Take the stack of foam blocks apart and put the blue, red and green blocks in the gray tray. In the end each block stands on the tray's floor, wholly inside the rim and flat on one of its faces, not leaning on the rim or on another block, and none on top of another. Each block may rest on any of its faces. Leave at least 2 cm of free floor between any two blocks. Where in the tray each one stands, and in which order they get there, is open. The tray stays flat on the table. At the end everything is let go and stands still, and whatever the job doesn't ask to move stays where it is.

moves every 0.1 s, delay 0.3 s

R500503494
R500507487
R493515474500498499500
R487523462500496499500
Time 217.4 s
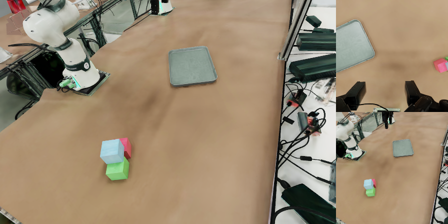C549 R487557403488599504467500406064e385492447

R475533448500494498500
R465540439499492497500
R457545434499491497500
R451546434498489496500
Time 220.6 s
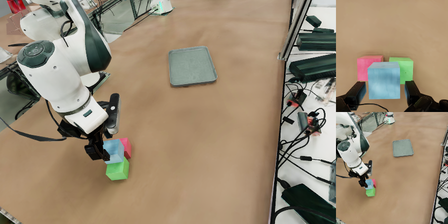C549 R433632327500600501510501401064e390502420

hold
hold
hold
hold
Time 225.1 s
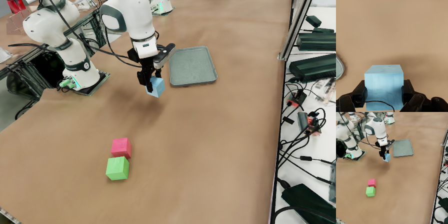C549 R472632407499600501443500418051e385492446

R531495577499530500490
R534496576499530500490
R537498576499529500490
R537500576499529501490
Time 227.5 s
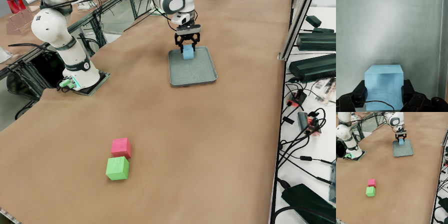C549 R512653498499600501400499495051e422514465

R498498497
R498498498
R497498499
R497499500
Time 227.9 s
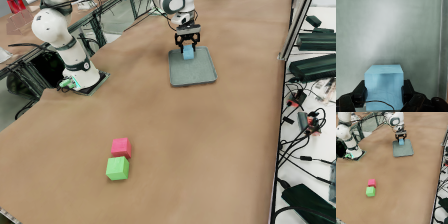C549 R512653497500600500400500496051e422514465

R498499501
hold
hold
hold
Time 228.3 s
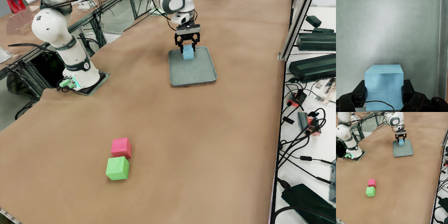C549 R512652497500600500400500496051e422513465

hold
R502502501
R503504501
R500505500501500500514
R496506499501500500513
R494500499501500500513
R493493498500500500509
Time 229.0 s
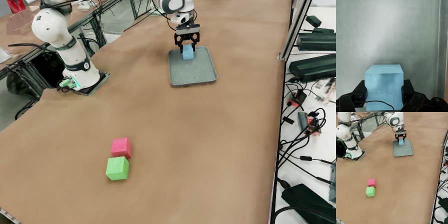C549 R512652497500600499400500496051e422513465

R495482498
R495475498
R495463498
R493454497
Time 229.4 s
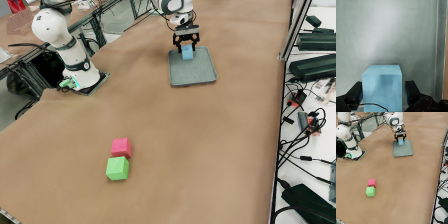C549 R510652497500600499400500496064e420512465

R484448481
R476446466501501503500
R470460446502500503500
R466474432502499503500
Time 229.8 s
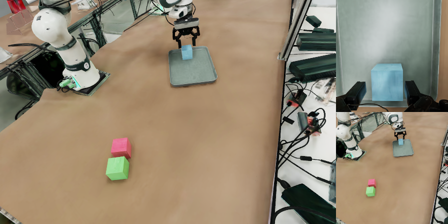C549 R511641495502600498400502496064e414507463

R460488423502498503500
R456496421502498503500
R455498423502498502500
R457498425503497500500
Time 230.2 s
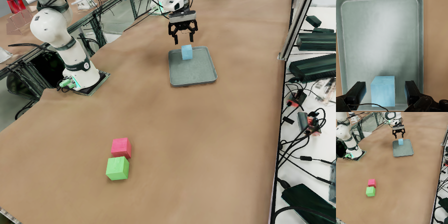C549 R504631477501600498400501498064e403499459

R458497427503497499500
R460496426503497499500
R461496426502497499500
R462496426502497498500
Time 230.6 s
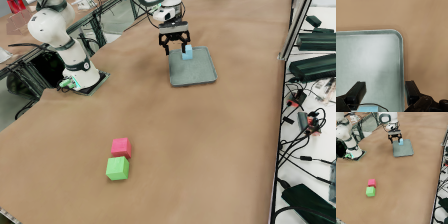C549 R491631452499600498400499498064e394495454

R463496426502497498500
R463497426502498498500
R464497426502498498500
R465497425502497498500
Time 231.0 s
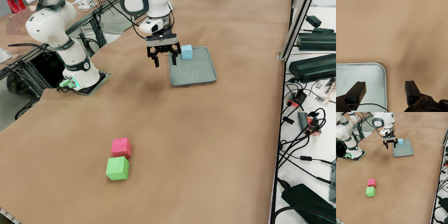C549 R477631425498600498400498497064e385492451

R466497425502497498500
R467497424502497498500
R468497423502497498500
R469498422501497498500
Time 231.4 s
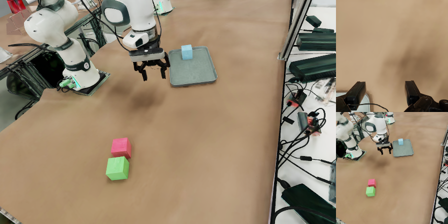C549 R464631402499600499400498497064e380491447

R471498420501497499500
R473499418
R475501414
R475503411
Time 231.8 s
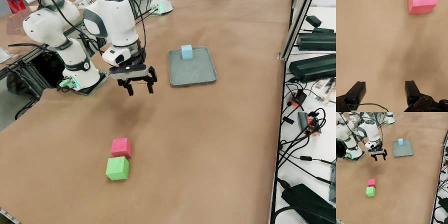C549 R453630382499600499400499496064e379491444

R476509411502497500500
R477514412502497501500
R482525425503497502500
R486535437503497502500
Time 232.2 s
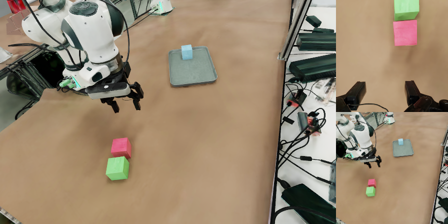C549 R443629358501600498400501497064e381493437

R494542459503497502500
R500545474503497501500
R503538487502497500500
R504530495501497499500
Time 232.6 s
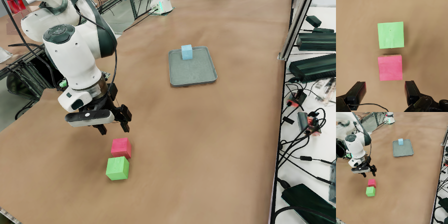C549 R435636340500600499400500497064e388498428

R505518496500497499500
R506509495500497498500
R506505495500498498500
R506503495500498498500
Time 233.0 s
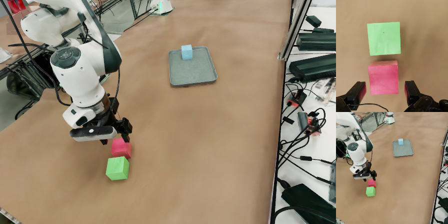C549 R433645339498600500400498496064e393502423

R505503495
R505503495
R504504495
R503503495
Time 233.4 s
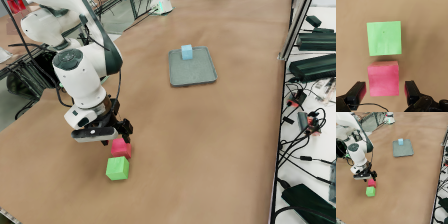C549 R434645339499600500400499496064e393502423

R502503496
R502502496
R502501498
hold
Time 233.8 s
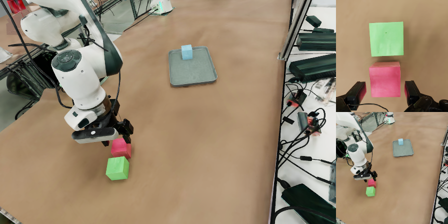C549 R434646338500600500400500494064e393503422

hold
hold
hold
hold
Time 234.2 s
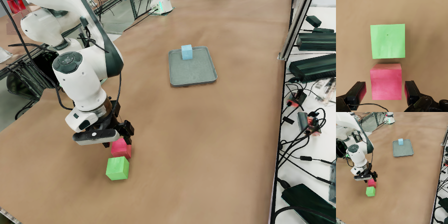C549 R435647338500600500400500494064e394503421

R500500501
R500501501500499500500
R500508501
R500515500
R500522498
R499526496
R498523495
R499519495
